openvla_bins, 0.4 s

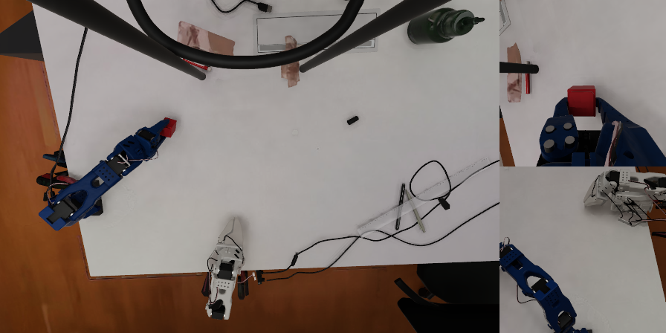R -211 -95 705, 40 -54 74, -27 70 66, 31. Camera 767, 0 25 -97

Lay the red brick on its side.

127 131 129 159 113 166 0
